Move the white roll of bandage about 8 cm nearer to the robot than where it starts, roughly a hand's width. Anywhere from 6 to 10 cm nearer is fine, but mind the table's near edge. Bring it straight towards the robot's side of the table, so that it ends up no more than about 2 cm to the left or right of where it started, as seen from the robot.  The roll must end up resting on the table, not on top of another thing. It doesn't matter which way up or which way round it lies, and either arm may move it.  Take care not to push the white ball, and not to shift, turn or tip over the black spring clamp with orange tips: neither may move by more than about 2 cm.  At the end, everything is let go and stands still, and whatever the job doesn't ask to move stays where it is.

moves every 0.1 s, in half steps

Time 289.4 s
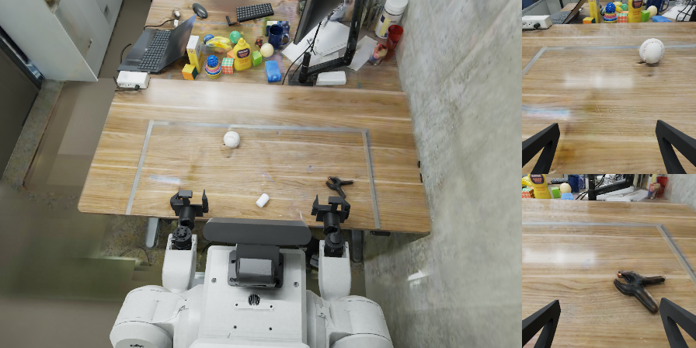C565 R569784359508534594600497493089e554776200 L437785364500535594600503499089e439776205

R482504500496492497500
R466506496490484497500
R442510494484472496500
R438508496483468492500
R434506497483466490500
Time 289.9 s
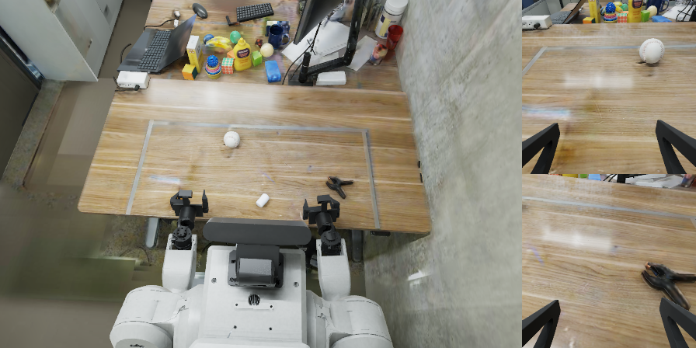C565 R556788358491545589599494513089e562777202 L437785364500535594600503499089e439776205

R434508497483466492500
R436508498483466492500
R437510500483466490500
R437510502485466490500
R437510502485468492500
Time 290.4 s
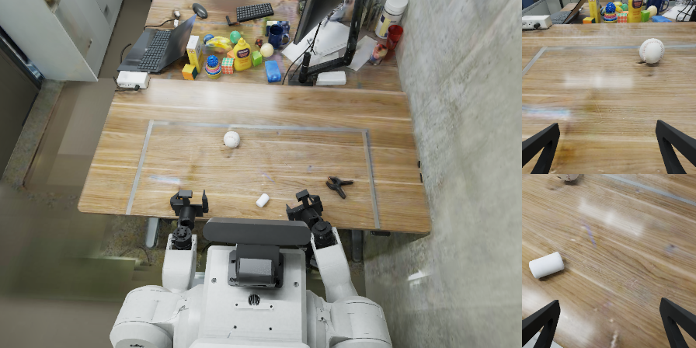C565 R537790356468559574590493543089e579777212 L437785364500535594600503499089e439776205

R439514502483468492500
R439514502483466492500
R441514506483466490500
R450514510485470490500
R472506512493482493500
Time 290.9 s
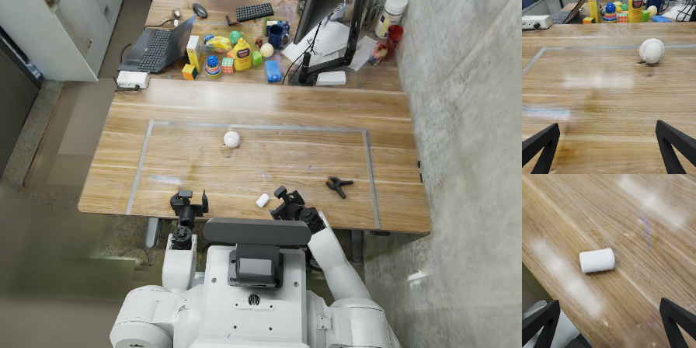C565 R519795356454571553573498568089e592777232 L437785364500535594600503499089e439776205

R482508514493486495500
R477518507491484495500
R475522503489482494500e622438613
R496508518493488491500e607438609
R510502519497492492500e576452581
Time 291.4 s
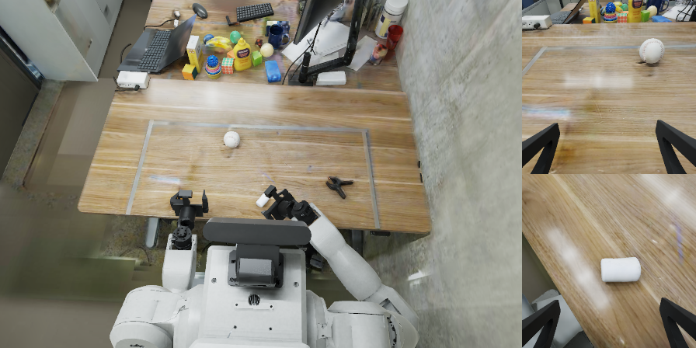C565 R512798356449575541564501577089e605771248 L437785364500535594600503499089e439776205

R508506519499496494500e542470552
R504510513
R499514508
R490514501
R490512503e506494515
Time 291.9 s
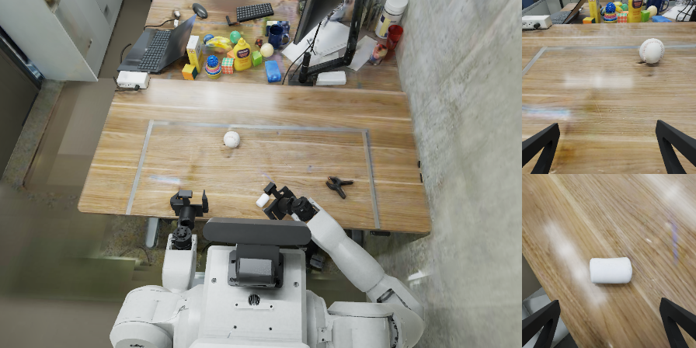C565 R512801358451577540564500577089e610768254 L437785364500535594600503499089e439776205

R491510505e512490518
R497502506
R509500507
R508500503
R506500503
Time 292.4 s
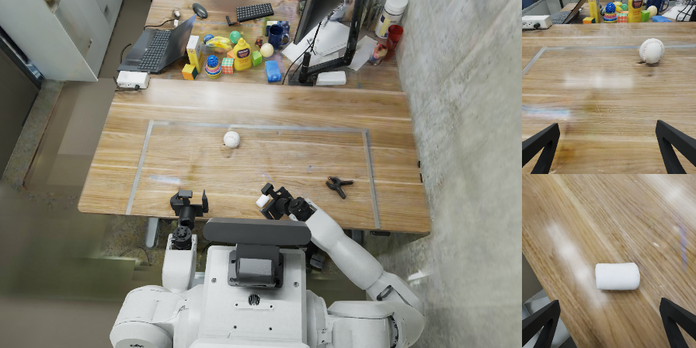C565 R510802358450577540563501578089e610767257 L437785364500535594600503499089e439776205

R506500501
R504500501
hold
hold
hold
R492516513
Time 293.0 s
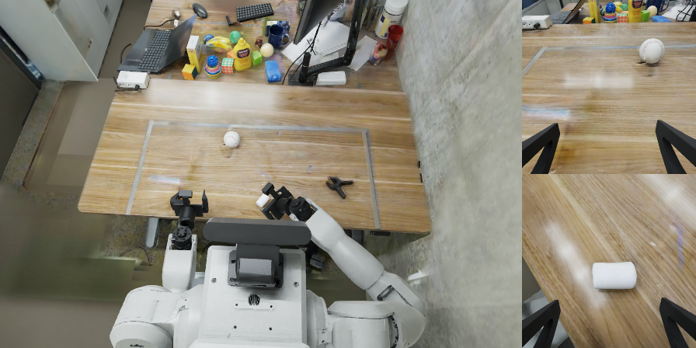C565 R511803359450577540563500577089e610767257 L437785364500535594600503499089e439776205

R484532528500498500500
R475546535
R462542531500496502500e480504544
R470526516e491498535
R484512514
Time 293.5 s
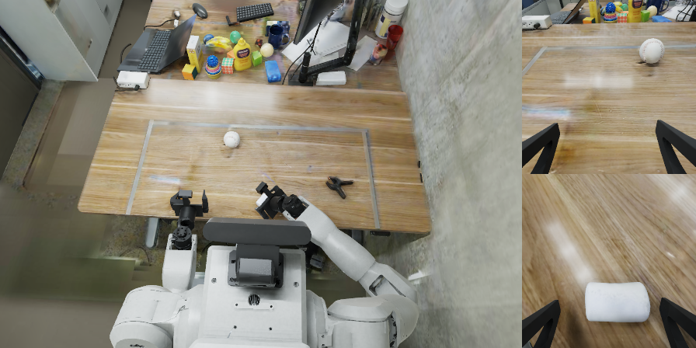C565 R505812364449577538562502579089e607768264 L437785364500535594600503499089e439776205

R495508522
R491510509502500500495
R491506505500498500495
R490504499500498500460e506492515
R492500499500498500460e506492513
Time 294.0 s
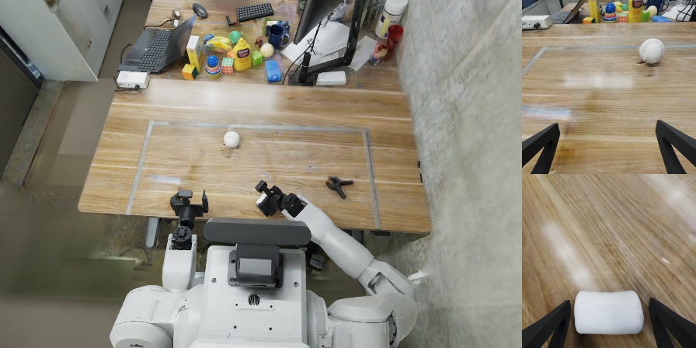C565 R504814366449577539562501579060e606768266 L437785364500535594600503499089e439776205

R498496502500500500473
R505498505500500498493
R502500500500500498493
R500502498500500500493
R501488496500500500460
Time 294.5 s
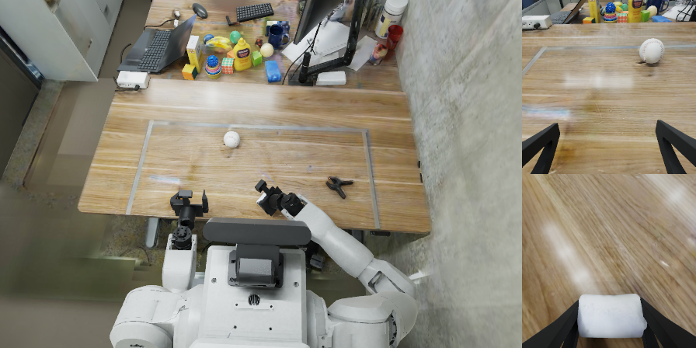C565 R504813367449577540562500579050e607767267 L437785364500535594600503499089e439776205

R499476496
R498466486
R497462475e522484499
R499476480e522486501
R502496488
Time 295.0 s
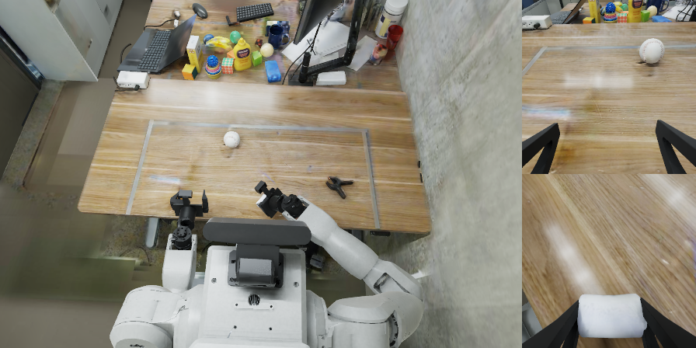C565 R504807362449577539562500579049e610765266 L437785364500535594600503499089e439776205

hold
hold
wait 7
R501498478
R498498453
R498502455
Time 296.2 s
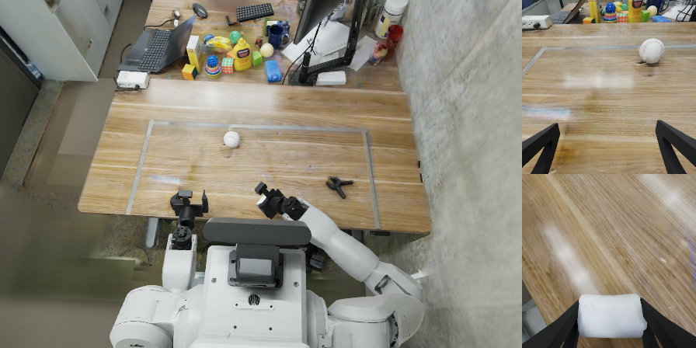C565 R504805361450576542563498578049e611766265 L437785364500535594600503499089e439776205

R500516454e524486485
R501518460e525484491
R505512464
R501504474
R500510482
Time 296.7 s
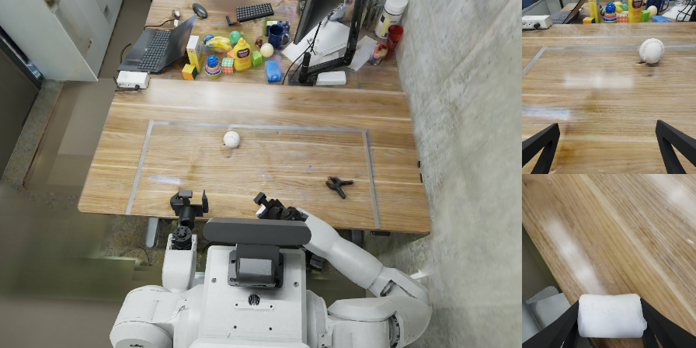C565 R503809351450577540562500579049e615764261 L437785364500535594600503499089e439776205

R500518484e515486506
R503518490e519482513
R505514493
R507506507
R504508503
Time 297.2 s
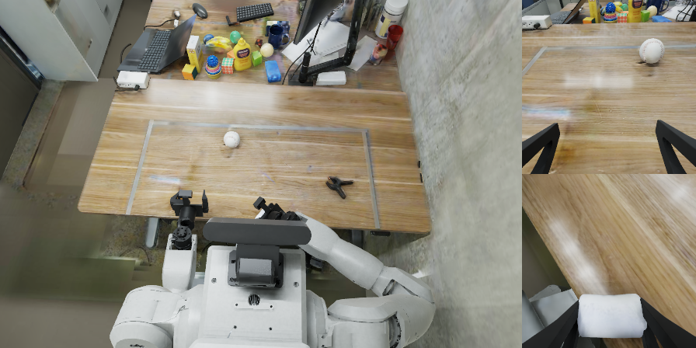C565 R503812349450577539561500579049e617762262 L437785364500535594600503499089e439776205

R502512498e511488511
R502510498e510488513
R504504501
R505498507
R504500503
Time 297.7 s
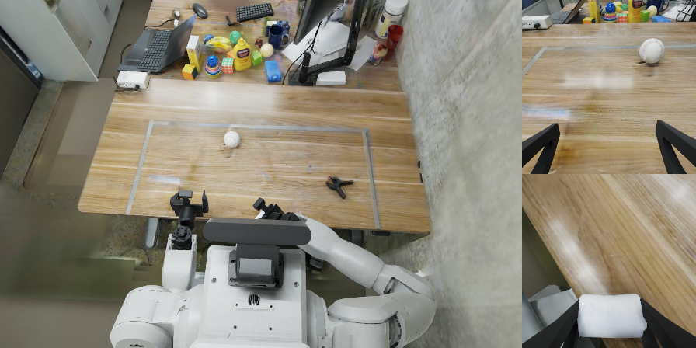C565 R503814348449577539561500579049e618761263 L437785364500535594600503499089e439776205

hold
hold
hold
R500500500500500500522
R500500500500500500522
R500500500500500500520
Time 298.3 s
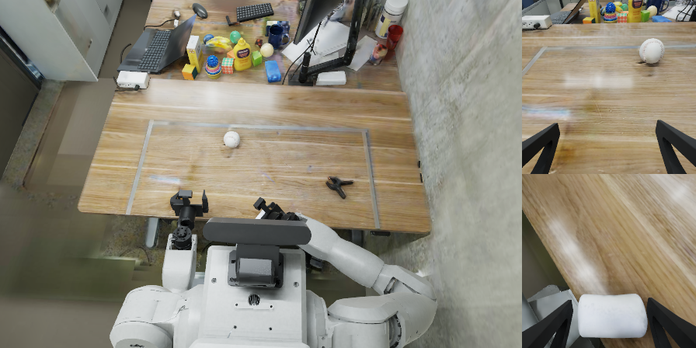C565 R503814349450577539561500579068e618761263 L437785364500535594600503499089e439776205

hold
hold
hold
hold
R507478495500500500521
R514458488500500500521
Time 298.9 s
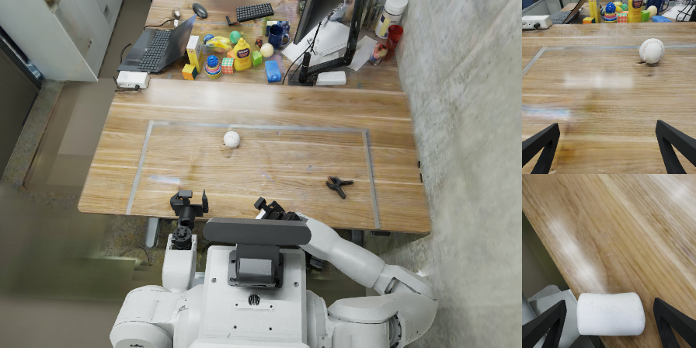C565 R504812349450577540562500579083e619760263 L437785364500535594600503499089e439776205

R522432483500500500512
R523418479e542460501
R519424478e539460509
R514432486
R508460497
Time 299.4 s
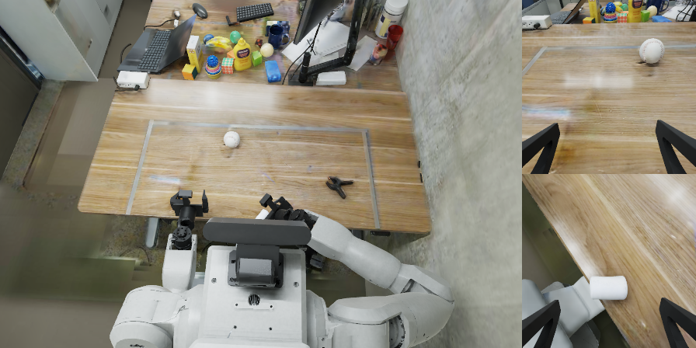C565 R509794345450577540562500579089e626753263 L437785364500535594600503499089e439776205

R501486496e507492505
R499502494
R497502494
hold
hold
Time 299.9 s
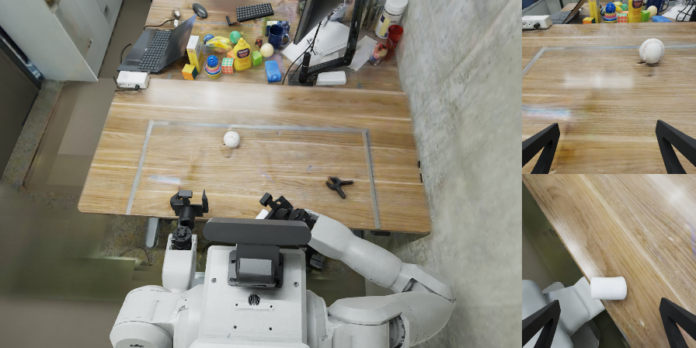C565 R509793345450577540562500579089e627752264 L437785364500535594600503499089e439776205

hold
hold
hold
hold
hold
